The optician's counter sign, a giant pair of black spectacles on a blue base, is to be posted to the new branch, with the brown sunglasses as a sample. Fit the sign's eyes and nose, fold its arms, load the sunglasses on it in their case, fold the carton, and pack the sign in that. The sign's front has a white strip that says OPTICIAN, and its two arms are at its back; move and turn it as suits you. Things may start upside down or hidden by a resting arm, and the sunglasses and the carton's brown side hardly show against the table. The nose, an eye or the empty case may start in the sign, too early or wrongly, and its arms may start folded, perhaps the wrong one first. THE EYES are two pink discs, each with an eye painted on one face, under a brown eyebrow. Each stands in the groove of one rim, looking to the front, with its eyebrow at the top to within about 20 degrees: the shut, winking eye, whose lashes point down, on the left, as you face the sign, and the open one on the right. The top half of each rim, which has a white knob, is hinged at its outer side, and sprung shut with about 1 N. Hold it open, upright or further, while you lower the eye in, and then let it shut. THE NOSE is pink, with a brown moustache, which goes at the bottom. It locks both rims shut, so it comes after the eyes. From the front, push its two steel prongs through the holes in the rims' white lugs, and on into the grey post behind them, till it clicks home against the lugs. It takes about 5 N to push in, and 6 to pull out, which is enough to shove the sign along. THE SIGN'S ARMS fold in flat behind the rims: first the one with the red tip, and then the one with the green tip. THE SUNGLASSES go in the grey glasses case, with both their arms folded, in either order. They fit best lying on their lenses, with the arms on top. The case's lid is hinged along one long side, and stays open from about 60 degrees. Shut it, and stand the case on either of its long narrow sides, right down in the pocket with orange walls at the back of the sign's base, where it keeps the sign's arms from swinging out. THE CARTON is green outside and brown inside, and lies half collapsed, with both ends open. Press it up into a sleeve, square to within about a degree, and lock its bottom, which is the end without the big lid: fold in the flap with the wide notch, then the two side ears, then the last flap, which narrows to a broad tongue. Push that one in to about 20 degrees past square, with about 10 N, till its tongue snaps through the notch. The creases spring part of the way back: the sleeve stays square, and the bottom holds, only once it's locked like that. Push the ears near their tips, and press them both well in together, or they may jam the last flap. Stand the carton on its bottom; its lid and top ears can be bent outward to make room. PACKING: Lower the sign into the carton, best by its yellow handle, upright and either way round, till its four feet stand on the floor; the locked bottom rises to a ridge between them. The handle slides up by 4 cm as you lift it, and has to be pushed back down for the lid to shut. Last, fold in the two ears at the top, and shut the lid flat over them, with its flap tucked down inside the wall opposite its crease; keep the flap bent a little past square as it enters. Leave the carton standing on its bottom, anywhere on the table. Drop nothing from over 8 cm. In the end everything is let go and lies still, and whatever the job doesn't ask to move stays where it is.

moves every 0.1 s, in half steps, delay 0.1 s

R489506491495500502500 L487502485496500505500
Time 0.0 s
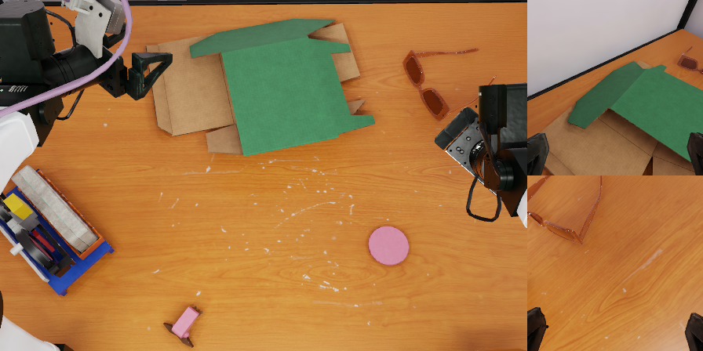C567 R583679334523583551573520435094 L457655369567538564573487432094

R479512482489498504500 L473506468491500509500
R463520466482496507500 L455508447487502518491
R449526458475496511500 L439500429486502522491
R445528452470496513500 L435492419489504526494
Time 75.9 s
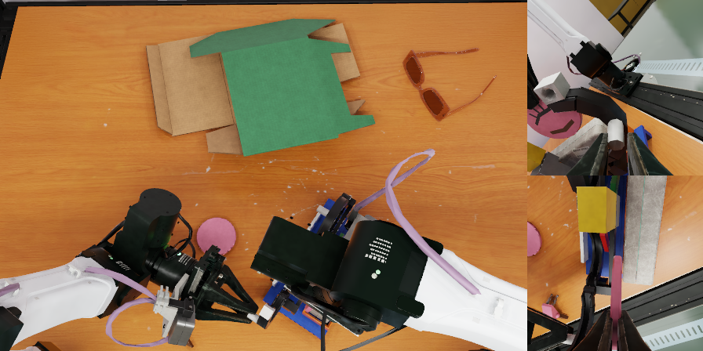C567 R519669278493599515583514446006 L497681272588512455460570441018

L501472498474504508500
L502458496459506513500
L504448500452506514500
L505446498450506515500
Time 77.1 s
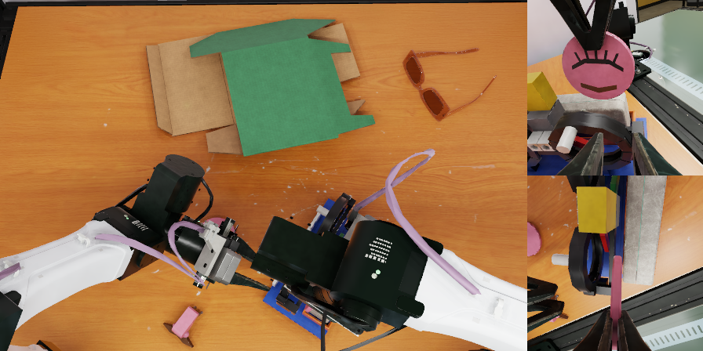C567 R519669278493599515583514446006 L503678283588523459455515412020

L498472505448506508500
L481468504461506500500
L467464505469508495500
L462458503477510488508
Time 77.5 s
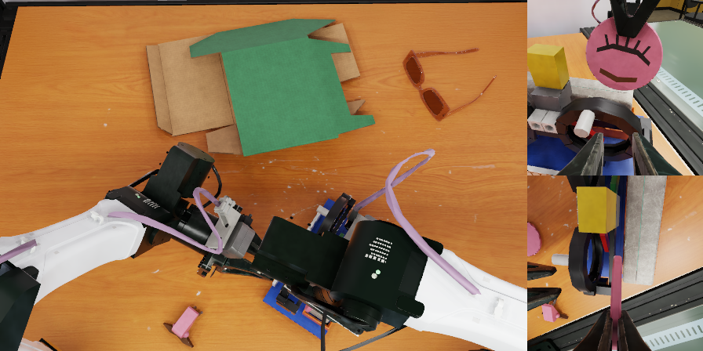C567 R519669278493599515583514446006 L504680288587526458458493409020

L463452495484512482508
L465452485486510478505
L471448481486508476500
L482444487488506473500
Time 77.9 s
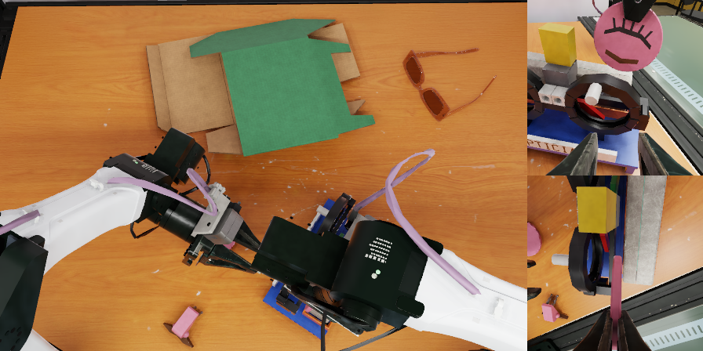C567 R519669278493599515583514446006 L498680290585529455457488411028

L487444494488504473500
L489444500488500473500
L490444502488498473500
L492444503490496474500
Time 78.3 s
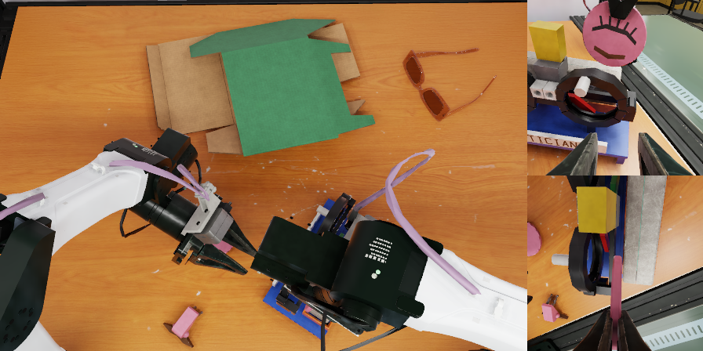C567 R519669278493599515583514446006 L495680290583528452454487412028

L500446504491494472500
L505450504492494474500
L508450506492492474500
L511452509492492474500
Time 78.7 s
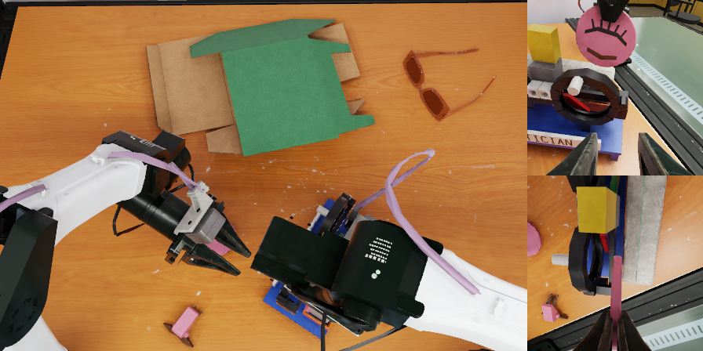C567 R519669278493599515583514446006 L493679289582527450452487413028

L513454510492490474500
L514454513491490476500
L514454513491490476500
L514454513491490476500
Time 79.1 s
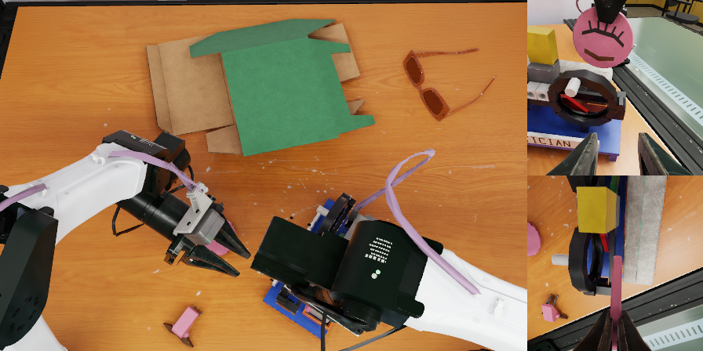C567 R519669278493599515583514446006 L493678289582527449451487414028

L514454513491490476500
L514454513491490476500
L512454512491490476500
L512456512491490476500
L513460510491490476500
L511464509492490479500
L511464509492490479500
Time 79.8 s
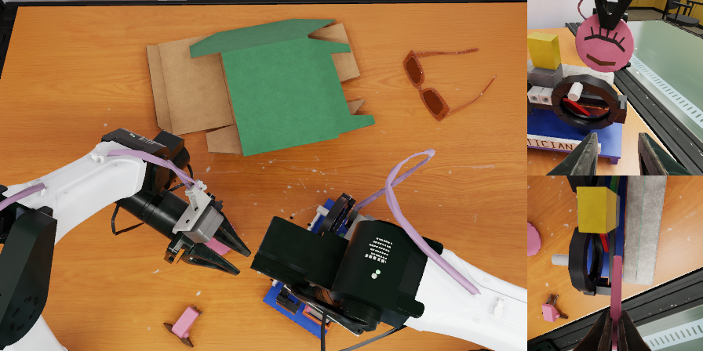C567 R519669278493599515583514446006 L493677289583526450451488414028

L511466509492490479500
L511466509492490479500
L511466509492492479500
L511466509493492482500
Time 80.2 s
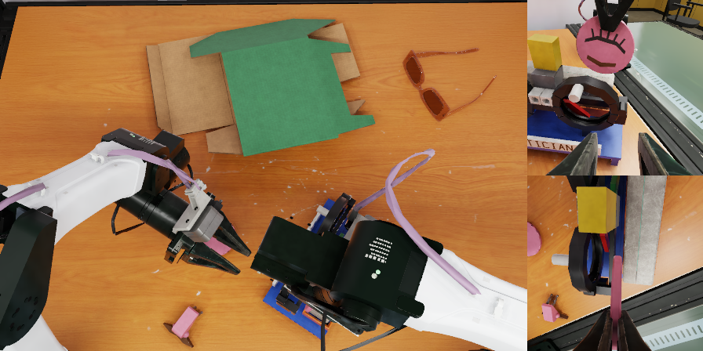C567 R519669278493599515583514446006 L493677289583525450451488414028

L511468509491492481500
L511466509493490482500
L511466509493490482500
L511468509493490482500
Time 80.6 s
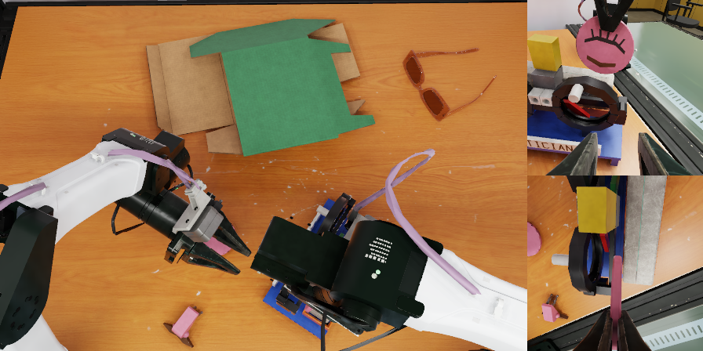C567 R519669278493599515583514446006 L493677289583525450451488414028

L510466507493492482500
L510466507491492481500
L508466506491492481500
R509482495502498505500 L496470518493486482507
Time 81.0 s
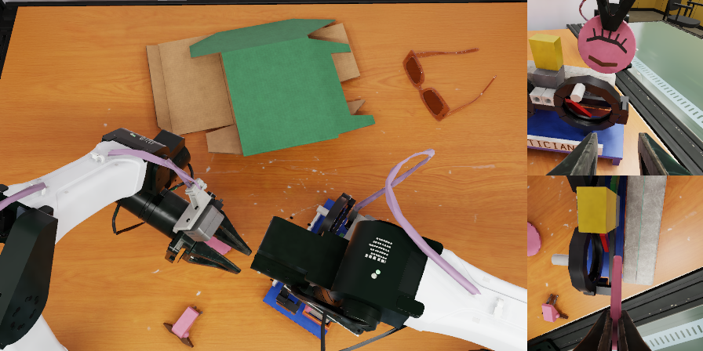C567 R519669278493599515583514446006 L493677289583525450451488413028

R517464492505494513500 L484474530497482483507
R527436488509490524500 L464480547499474487518
R536414483512486532500 L452488555500472489514
R539408482513486534500 L448492553501472492509
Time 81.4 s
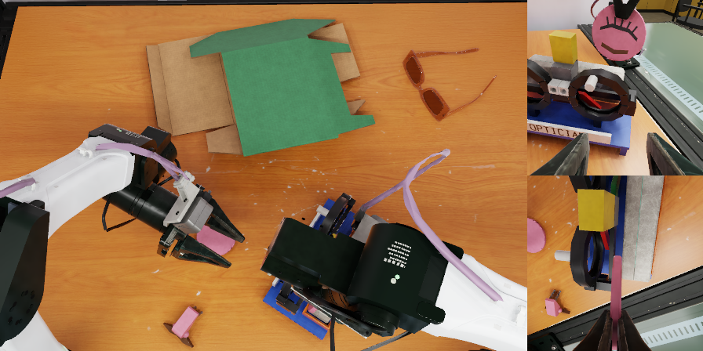C567 R521665278488598517583519448006 L489677294587525457458489410043

R530418487512484532500 L443500554502474495514
R518428495511482529500 L442502553504474495513
R506434501510482526500 L443502554506476496508
R485446513509480528500 L442502557508474497514
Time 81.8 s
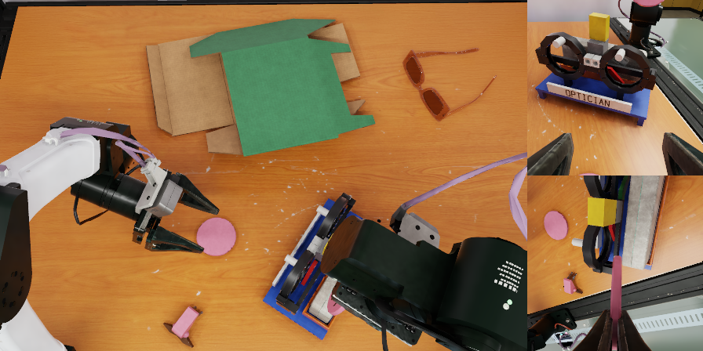C567 R526656276475595521582532453006 L480679302591527468469490405060

R471458522509478528500 L443500560510474498514
R459468528509476528500 L446500557508476497509
R438482541510474526500 L445502559510476498513
R424500549509472524500 L445504559510476498513
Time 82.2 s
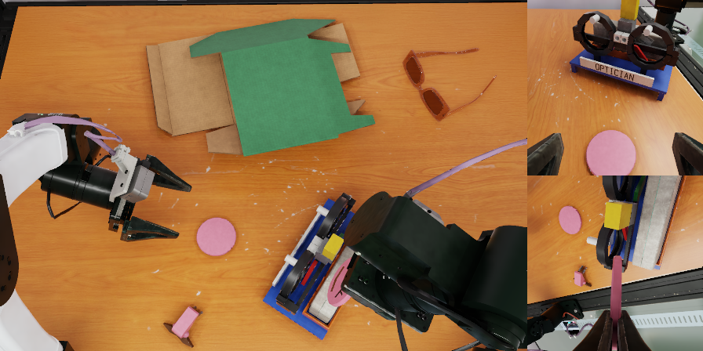C567 R527652278467592520582538458006 L469681310593532480481493402074

R414516556506472520500 L445504559510474498508
R408524560504472519500 L457500553511478496506
R407520562506474522500 L468498547511482496506
R406516564509474524500 L478494540510486493500
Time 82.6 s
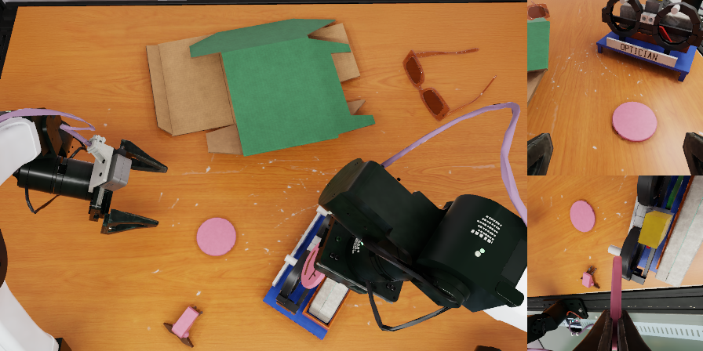C567 R517657286462591515584541465006 L459684318593537492493497400090

R424506547510478522500 L487492529506488492500
R425506550510478522500 L494490524504490491500
R425508552508478521500 L502488516502492490500
R416514561508476521500 L505486513502492490500
